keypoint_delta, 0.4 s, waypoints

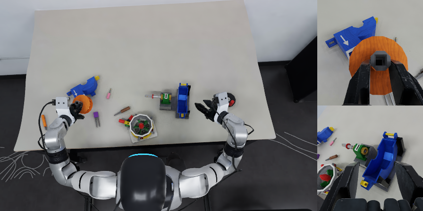R 166 872 323, -57 48 67, 82 40 41, 43. L -343 910 331, 14 60 79, 99 -14 -7, 20. Camera 1051, -1 94 34, 100 1 0

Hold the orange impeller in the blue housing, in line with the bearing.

R402523491480430499467460508 L627505498575413497605415518
